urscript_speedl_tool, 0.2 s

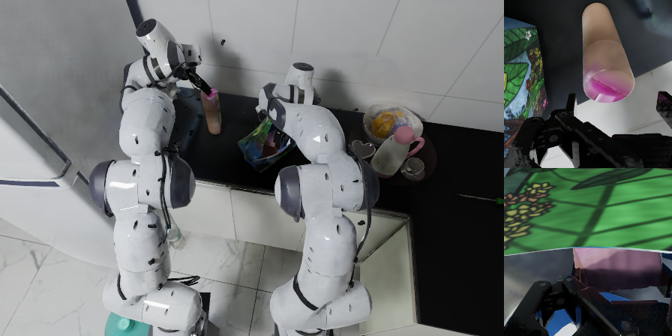R 113 978 740, -13 99 -11, 52 16 84, 73. L -196 814 872, 29 91 28, -69 0 72, 82. Camera 1087, -1 85 53, 100 1 0

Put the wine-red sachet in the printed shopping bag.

speedl(in_tool([0.035, -0.023, 0.092, 0.08, 0.40, -0.11]), a=5) # right
rq_move(159) # right
speedl(in_tool([0.000, 0.000, 0.000, 0.00, 0.00, 0.00]), a=5) # left
rq_move(15) # left
